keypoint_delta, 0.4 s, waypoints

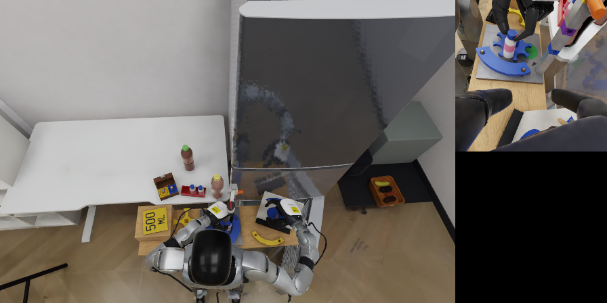R 218 1151 380, -73 66 16, -4 -27 96, 45, tips -19 92 191, -20 151 199, -18 100 111, -38 101 108, -57 105 101. L 35 1245 349, 49 84 -22, 57 -12 81, 21, tips 10 102 189, 12 139 193, 12 102 112, 31 108 109, 50 113 101. Camera 1278, 2 85 53, 100 -2 0

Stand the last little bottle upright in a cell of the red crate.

R500500500500501496499499505t500501500i500500500m500500500l500500500 L412387559494500502522496533i500500500l500500500
